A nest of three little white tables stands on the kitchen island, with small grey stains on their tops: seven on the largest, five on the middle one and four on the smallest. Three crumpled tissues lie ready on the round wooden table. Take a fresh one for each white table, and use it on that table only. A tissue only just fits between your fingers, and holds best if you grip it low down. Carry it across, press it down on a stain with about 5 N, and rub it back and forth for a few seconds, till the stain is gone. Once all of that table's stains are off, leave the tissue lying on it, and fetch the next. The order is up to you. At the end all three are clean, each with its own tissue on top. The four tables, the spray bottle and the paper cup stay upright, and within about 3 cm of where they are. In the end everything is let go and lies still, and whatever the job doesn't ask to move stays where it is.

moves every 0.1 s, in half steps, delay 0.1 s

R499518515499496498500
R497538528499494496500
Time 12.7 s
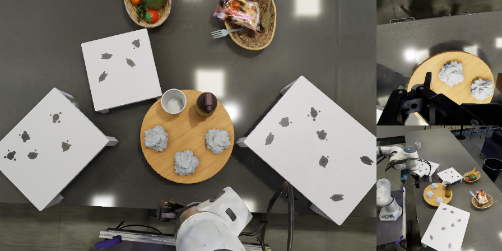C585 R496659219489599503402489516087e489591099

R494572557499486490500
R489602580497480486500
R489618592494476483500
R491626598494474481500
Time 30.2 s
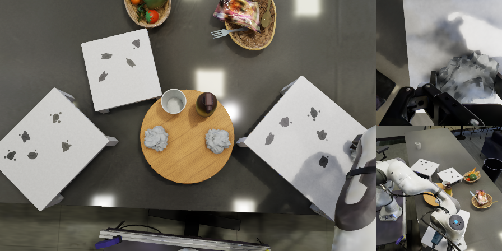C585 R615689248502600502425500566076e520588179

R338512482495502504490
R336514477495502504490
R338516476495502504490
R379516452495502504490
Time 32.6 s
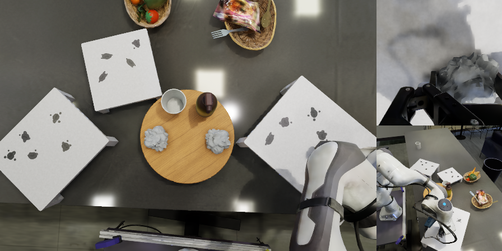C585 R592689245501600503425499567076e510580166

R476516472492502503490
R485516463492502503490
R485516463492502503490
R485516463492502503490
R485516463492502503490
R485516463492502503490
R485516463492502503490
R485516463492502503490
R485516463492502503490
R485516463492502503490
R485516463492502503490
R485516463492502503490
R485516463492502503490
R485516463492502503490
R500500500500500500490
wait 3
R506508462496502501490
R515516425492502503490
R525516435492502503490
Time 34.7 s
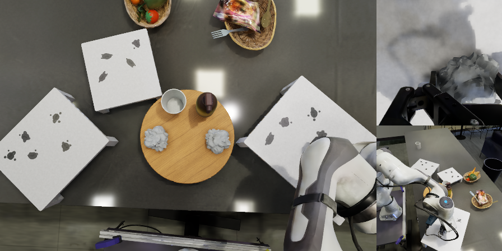C585 R591689245501600503426499567076e509580166

R528516453492502503490
R499518490492500503490
R472516524492500503490
R458512565492500503490
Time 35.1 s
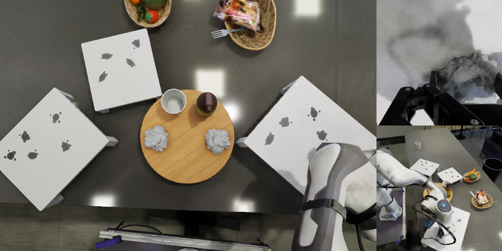C585 R595689242501600503426499567076e510580167

R447510602492500503490
R441514627493502504490
R441518638493502504490
R465518577493504504490
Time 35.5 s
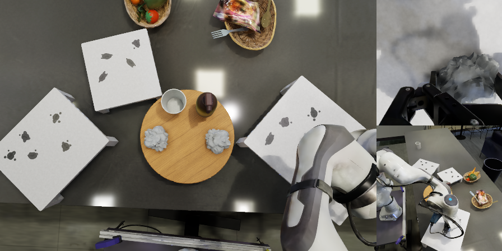C585 R588688258502600503425500566076e510582172

R484518516493504504490
R518518471494506506490
R544518449496506506490
R552518461495504504490
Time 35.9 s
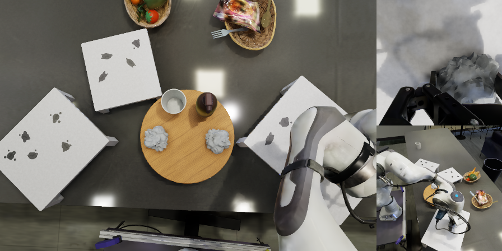C585 R588689261501600503425499567076e511583176

R554518478492502503490
R516518511492502503490
R482518540492500503490
R454516540492500503490
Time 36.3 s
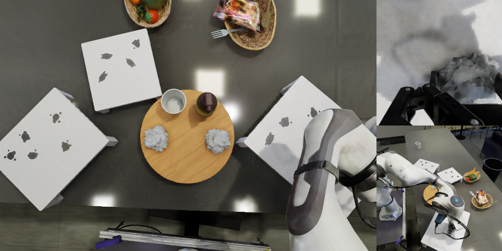C585 R593689260501600502426499567076e512584177

R432518537494502502490
R444518504493502504490
R463518470493504504490
R499518446493504504490
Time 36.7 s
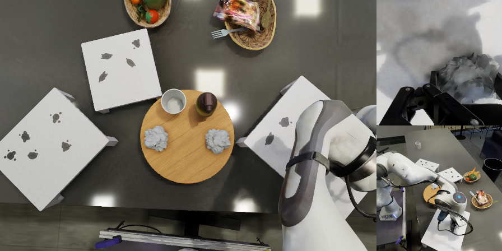C585 R590689264501600503425499566076e512585178

R525518430493504504490
R534518442493504504490
R535518461493502504490
R503518495493502504490
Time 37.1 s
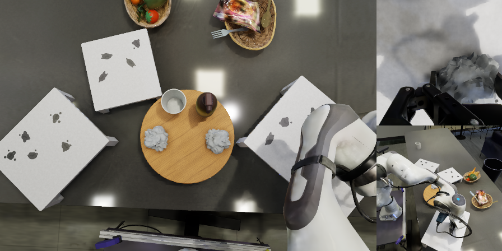C585 R594689261501600503426499567076e513585178

R471518527492500503490
R449516530492500503490
R428516530494500502490
R441518501492502503490
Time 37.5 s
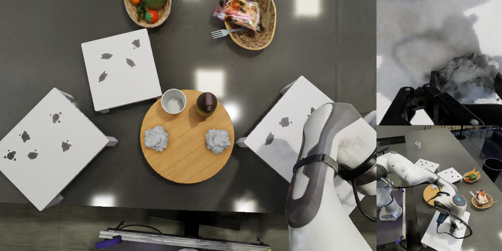C585 R591689264501600503425499566076e513585179

R461518466492502503490
R496518442492504503490
R524516427492504503490
R532516439492502503490
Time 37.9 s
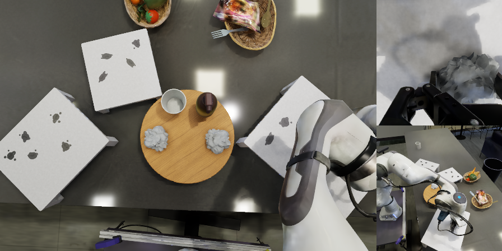C585 R590689264501600503426499567076e512585179

R534518457492502503490
R502518493492500503490
R472516524492500503490
R448514558492500503490
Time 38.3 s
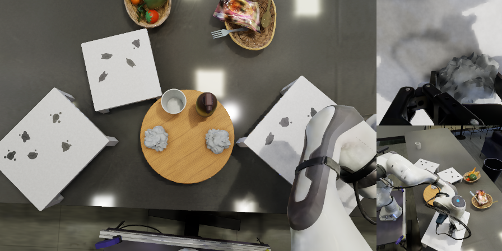C585 R594689261501600503426499567076e513585179

R428512587492500503490
R413514607492502503490
R409518613493502504490
R439518558493504504490
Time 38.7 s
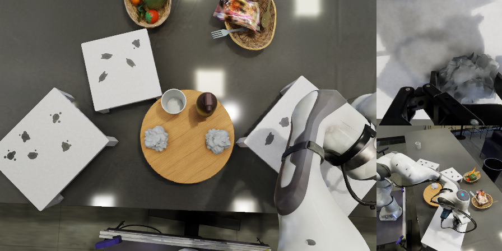C585 R585688274502600503425499566076e512586182

R474520504493504504490
R516518465493506504490
R544518449493506504490
R539518464493504504490
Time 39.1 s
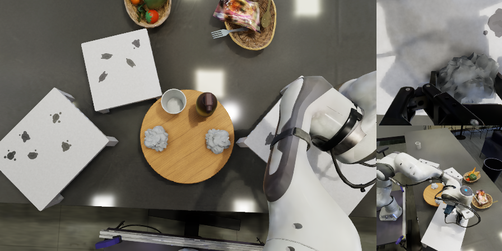C585 R584689277501600503425499566076e512588185

R527518485493504504490
R513518494492502503490
R506518498492500503490
R505518496492500503490
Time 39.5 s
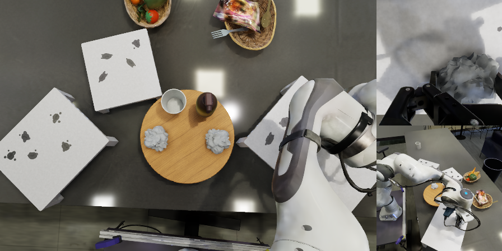C585 R586689276501600503426499567076e513588185

R505518496492500503490
R505518496494500502490
R505518496494500502490
R503518497494500502490
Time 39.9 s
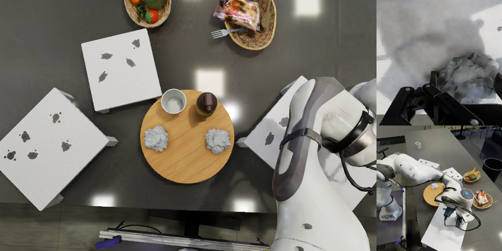C585 R586689276500600502426499567076e513588186

R503518497494500502490
R503518497494500502490
R505518496494500502490
R503518497494500502490
R503518497494500502490
R503518497
R496516514
R487516530
R466516530
R444518527
R453518499494502502490
R469518470494504502490
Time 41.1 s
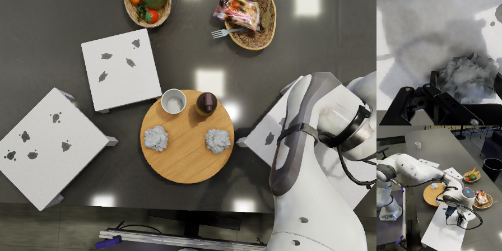C585 R584689279501600502425499566076e513589187

R503518451494504502490
R532516437494504502490
R539516451494504502490
R542518467494502502490
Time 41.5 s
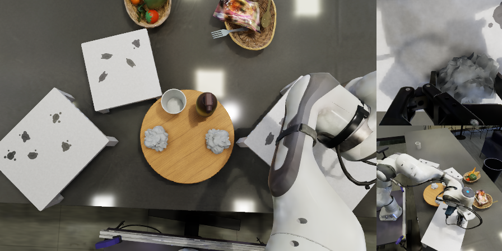C585 R587689277501600502425499567076e513589186

R506518498494502502490
R473518526494502502490
R449516530494502502490
R429516526494502502490
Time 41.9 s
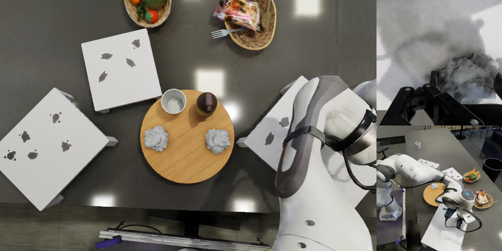C585 R588689278501600503425499567076e514589187

R442518498492502503490
R464518468492502503490
R503516446492504503490
R532516432492504503490
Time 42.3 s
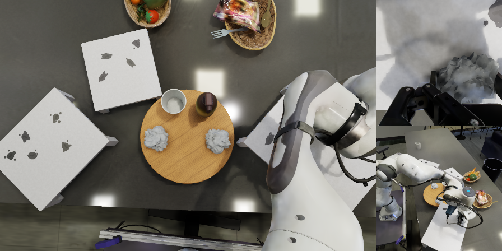C585 R584689280501600503425499566076e513589187

R539516445492504503490
R540516463492502503490
R504518494492500503490
R470516523492500503490
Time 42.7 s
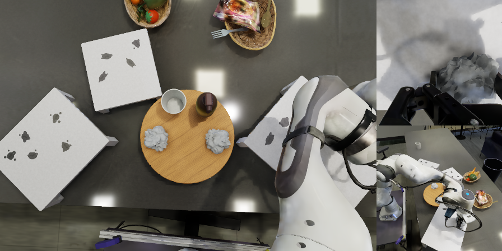C585 R589689277501600503426499567076e514589186

R432514516494500502490
R396510505494500502490
R369512487492502503490
R352512467494502502490
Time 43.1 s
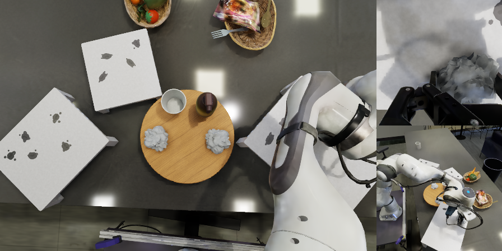C585 R582689280501600502425499566076e512588186

R347516452494504502490
R345518440494504502490
R392516422494504502490
R435518408494504502490
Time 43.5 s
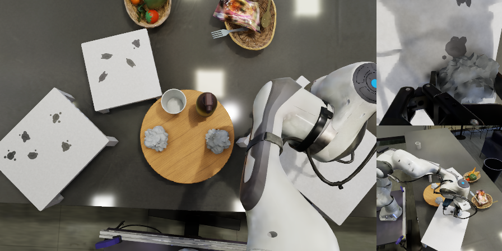C585 R565689279500600503425499566076e507584180

R494518407494504502490
R533518409492504501490
R542518435492502501490
R540518463491500499490
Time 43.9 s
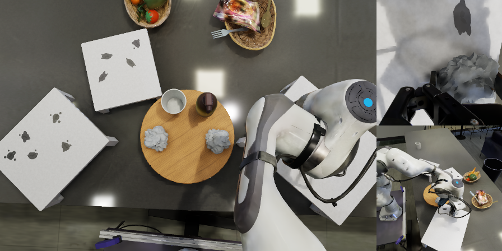C585 R566689272500600503426497567076e506582175

R500518494491500499490
R466516520491500499490
R445516518491500499490
R425516515491500499490
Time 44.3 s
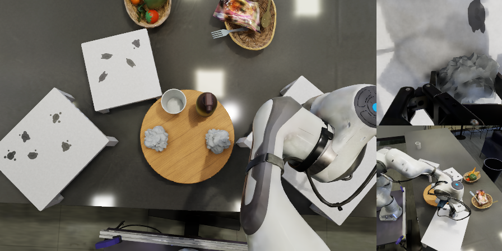C585 R566689273500600503426498567076e506582175

R445516487492500501490
R469518458492502501490
R509518440492502501490
R538516430492502501490
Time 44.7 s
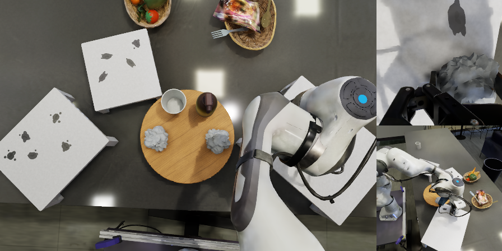C585 R563689274500600503425498567076e505582175

R545516445492502501490
R543518465492502501490
R502518493492500501490
R466516520492500501490
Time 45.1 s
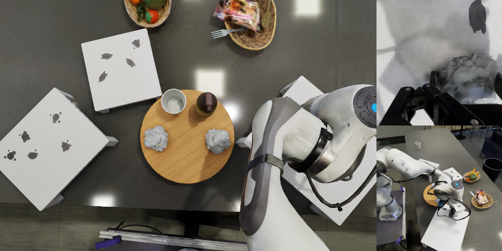C585 R568689271500600503426498567076e506582175

R456516513492500501490
R449516500492500501490
R457516491492502501490
R466516486492502501490
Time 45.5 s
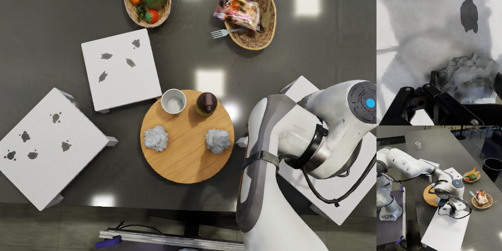C585 R565689273500600503425498566076e506582175

R472516484492502501490
R473516484492502501490
R473516484492502501490
R473516484492502501490
R473516484492502501490
R473516484492502501490
R473516484492502501490
R473516484492502501490
R473516484492502501490
R473516484492502501490
R473516484492502501490
R470516472492502501490
R466516461492502501490
R492516450492502501490
R520516441492502501490
R529516454492502501490
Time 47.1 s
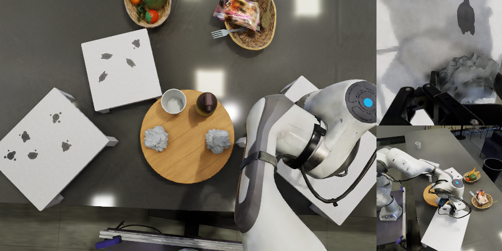C585 R565689273500600503425498567076e506582175

R532516470492502501490
R502518493492502501490
R470516516492500501490
R434514492492500501490
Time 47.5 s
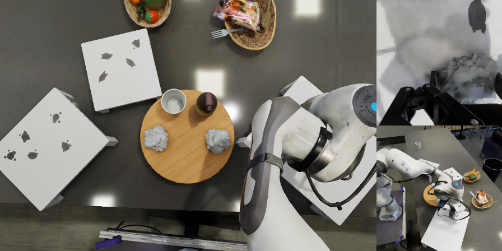C585 R568689271500600503426498567076e506582174

R402512465492500501490
R377514434492502501490
R359518406492502501490
R396518391494502502490
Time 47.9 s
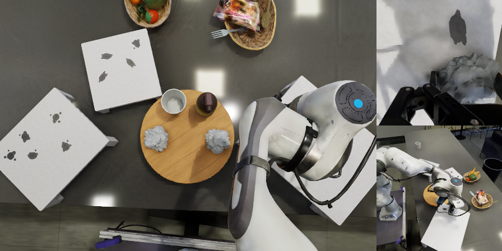C585 R557689271500600502425499566076e504580170

R439518386494502502490
R496518394494504500490
R539518407494504500490
R547518438493502498490
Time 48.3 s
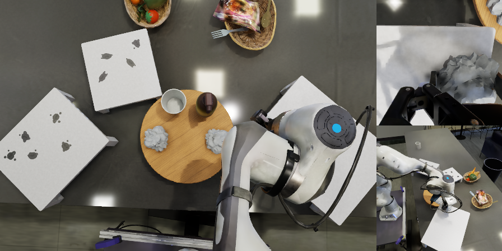C585 R553688261499600503426497567076e501578162

R544518466493500498490
R503518497493500498490
R469518521493500498490
R446516520493500498490
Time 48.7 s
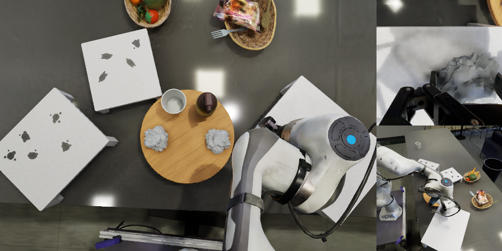C585 R556689259499600503426497567076e502577161

R425516516493500498490
R446518489493500498490
R472518461493502498490
R515518442493502498490
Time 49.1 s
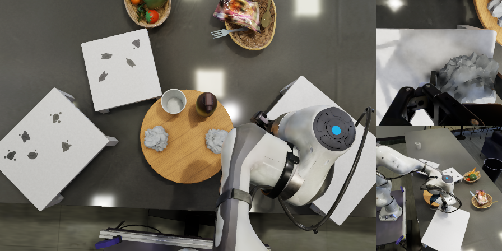C585 R551689262499600503425498566076e501577161

R543518433493502498490
R550518448493502498490
R546518468493500498490
R506518494493500498490
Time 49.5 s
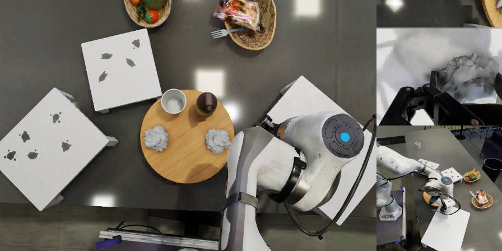C585 R556689259499600503426497567076e502577161

R470516518493500498490
R447516518493500498490
R427516514493500498490
R446518489493500498490
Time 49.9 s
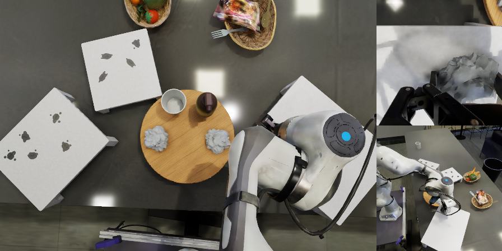C585 R553689261499600503426498567076e502577161

R474518460493502498490
R517518444493502498490
R545516432494504500490
R550516448494502500490
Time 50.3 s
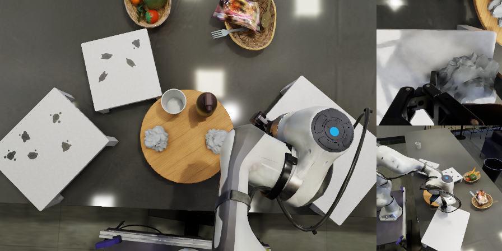C585 R552689261500600503426498567076e501577161

R548518467493500498490
R504518494493500498490
R468516519493500498490
R446516520494500500490
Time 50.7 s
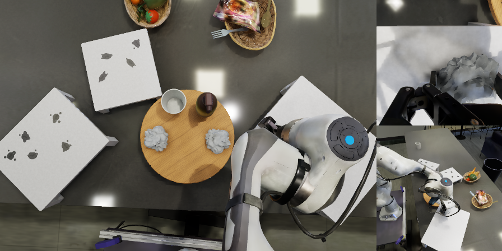C585 R556689259500600503426498567076e502577161

R425516515494500500490
R446516489492502501490
R472516461492502501490
R528512446494502500490
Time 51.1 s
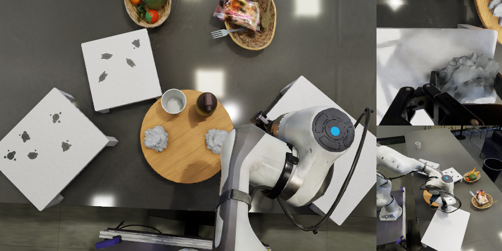C585 R551689262500600503425498566076e501577161

R574506437494502500490
R614502430494502500490
R641498430492502501490
R606498450492500501490
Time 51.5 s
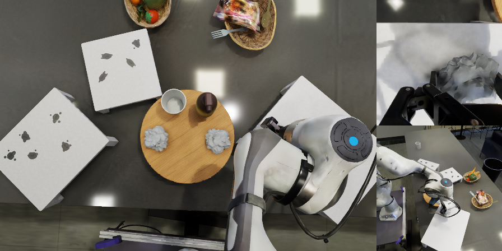C585 R564689256500600503426498567076e503578161

R558498472492500501490
R516496492494498500490
R495496497494498502490
R493494498494498502490
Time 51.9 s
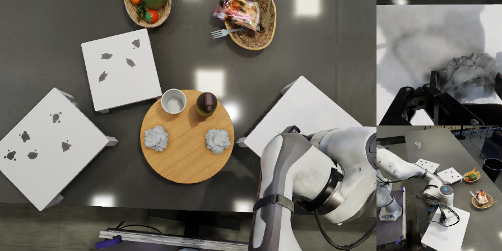C585 R572689253501600502427499568076e505578163

R492494496494498502490
R492494496
R495496497
R497496497
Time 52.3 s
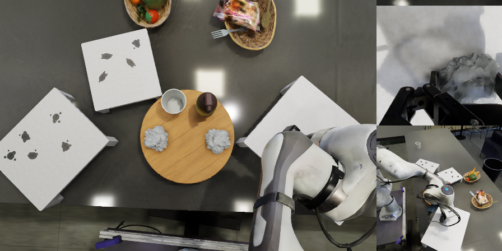C585 R571689252500600500426500567076e505578163

R499496498
R501496497
R502496499
R502496499
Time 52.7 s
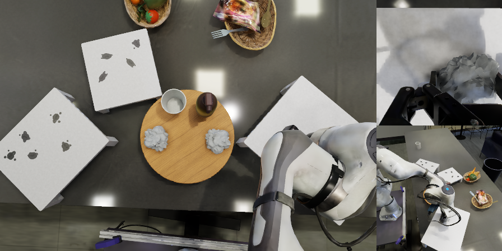C585 R571689252499600500426500567076e505578163

R502492499499500498514
R502486499499500498512
R502468499500502500512
R502452499502502499506
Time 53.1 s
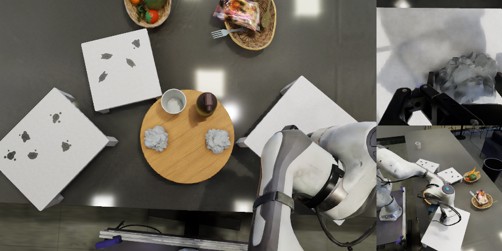C585 R571688252499600499426500567088e504578163

R482416502502500499500
R458384501
R407398506504498499500
R366424509503498497500
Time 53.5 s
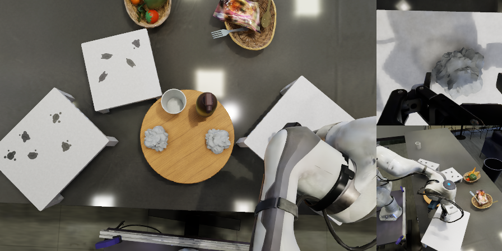C585 R567676254499600499424500565088e503577159

R336472508503498497500
R324512504501498497500
R327544499502498499500
R335562498504498499500
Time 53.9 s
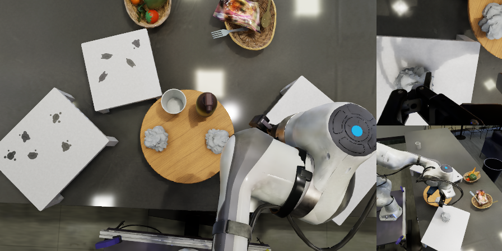C585 R541673257499600497422501562088e498576152

R360580498506498498500
R377592499508500497500
R419588497508502499500
R453580497508504499500
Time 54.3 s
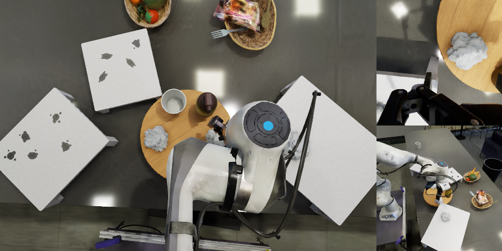C585 R521685258500600496419503559088e496576151

R481552500507506502500
R494530502507508502500
R497512505507508502500
R497506505509506501500
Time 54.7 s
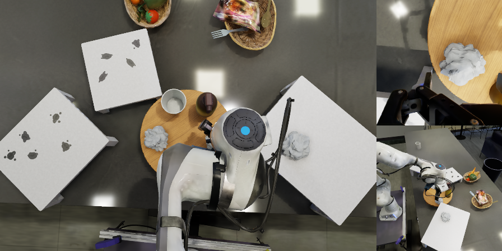C585 R519691257501600496419503559088e496576152

R497504505507506502500
R497504503507506502500
R496504501505506503500
R496502499505504503500
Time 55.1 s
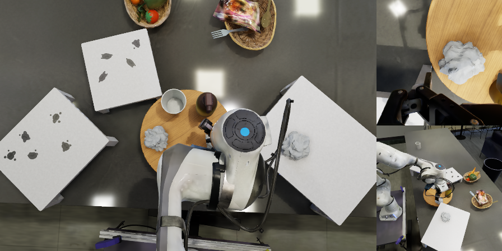C585 R519692258501600498420502560088e496576152

R497500497
R499496496
R501494496
R501494497
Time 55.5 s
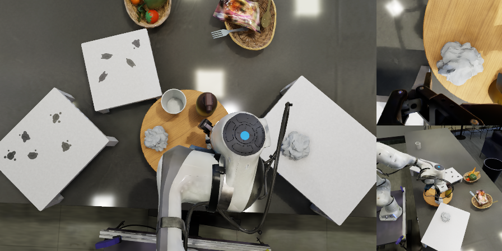C585 R518692258500600500421500561088e495576152

hold
hold
hold
hold
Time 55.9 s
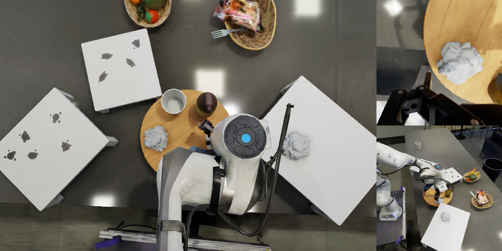C585 R518692257500600500421500562088e495576151

hold
R498520501
R494536502
R493554504
R492566507
R492570509
R493570511
